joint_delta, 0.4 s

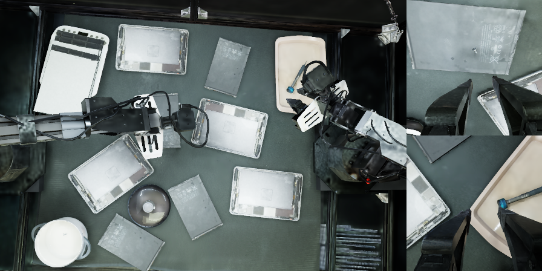R joints -39 -38 70 -16 24 26, 163 -297 93, 44 37 -82, 64 -77 0, 31. L joints 10 17 15 0 59 -1, 72 90 57, -1 1 -100, -98 -18 0, 24. Camera 6 -12 840, 7 -6 -100, 0 -100 6

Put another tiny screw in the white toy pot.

R500500500500500500499 L506530468500499498501
